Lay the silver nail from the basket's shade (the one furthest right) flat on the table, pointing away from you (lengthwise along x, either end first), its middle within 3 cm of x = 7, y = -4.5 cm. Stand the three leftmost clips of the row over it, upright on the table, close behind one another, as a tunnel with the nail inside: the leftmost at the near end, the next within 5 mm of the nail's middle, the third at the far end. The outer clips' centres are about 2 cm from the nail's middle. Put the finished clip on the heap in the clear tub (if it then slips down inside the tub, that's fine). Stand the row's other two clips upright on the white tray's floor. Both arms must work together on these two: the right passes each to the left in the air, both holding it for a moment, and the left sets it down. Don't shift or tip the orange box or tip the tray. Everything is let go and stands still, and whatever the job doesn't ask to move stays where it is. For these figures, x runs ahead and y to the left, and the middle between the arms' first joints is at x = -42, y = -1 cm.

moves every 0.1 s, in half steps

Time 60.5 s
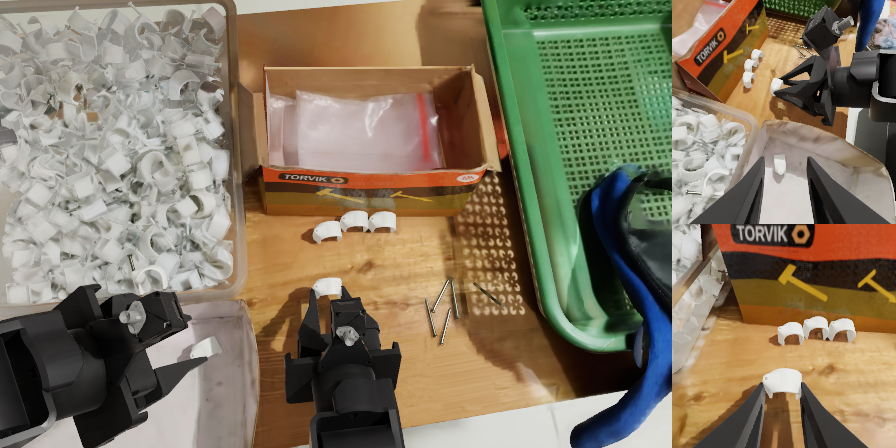C571 R515671287489545589599501512027e582645206 L486644271566568530541500409032e421628190

R498520500496498498490
R496516500
R496514500
R494508499
R494504497
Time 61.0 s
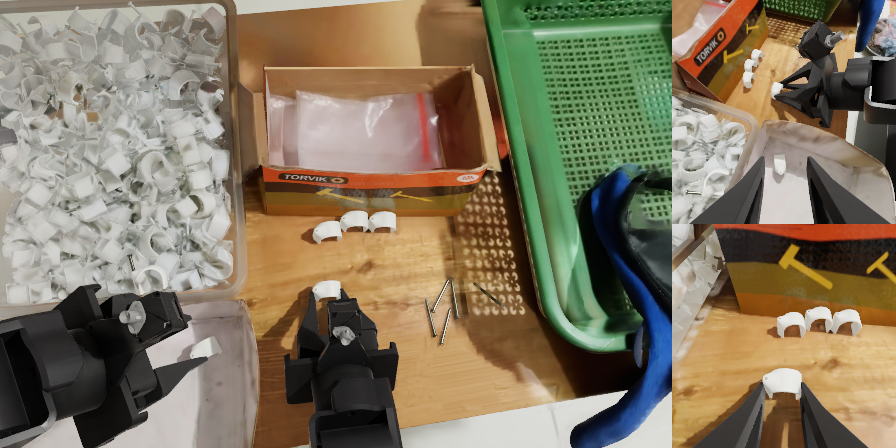C571 R515674287489546588599499513027e581645206 L486644271566568530541500409032e421628190

R496500500498498502520
R498500500498498502520
R500498500498500500515
hold
R498494502
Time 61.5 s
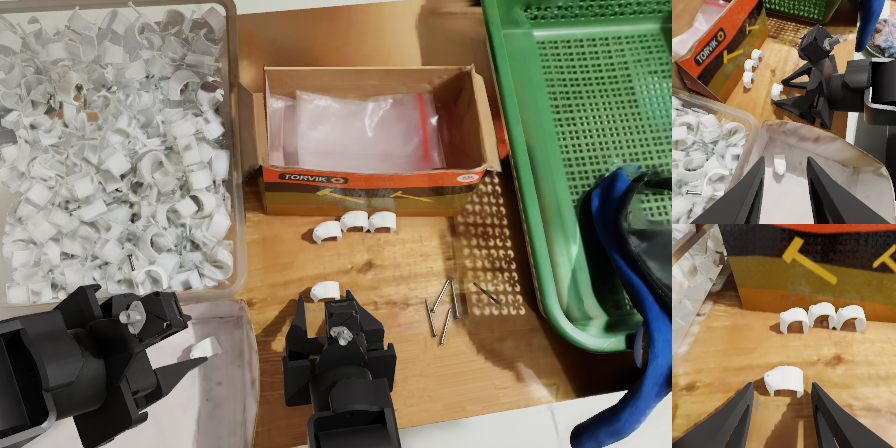C571 R515675287488548587599500513045e581645206 L486644271566568530541500409032e421628190

R500494502
R500496502
R500492498
R500488496500502500500
R499474492502502500509
R497460488504502502509
R499460492502490504508
